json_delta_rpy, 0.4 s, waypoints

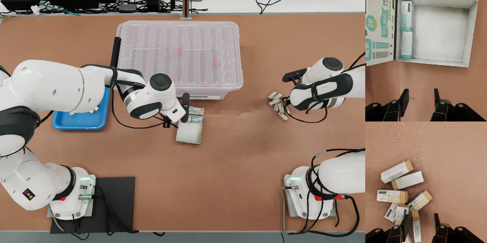R 379 -503 37, 2 -1 -100, 28 -96 2, 42. L 280 95 86, 1 -1 -100, -100 5 -1, 42. Camera -82 21 1040, 35 1 -94, 0 -100 -1

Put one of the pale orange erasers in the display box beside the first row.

{"right": {"position": {"x": 0.0, "y": 2.0, "z": 0.0}, "rotation": {"roll": 0.3, "pitch": -0.3, "yaw": 0.3}}, "left": {"position": {"x": -20.0, "y": 80.0, "z": 20.0}, "rotation": {"roll": 0.6, "pitch": 0.9, "yaw": 2.3}}}
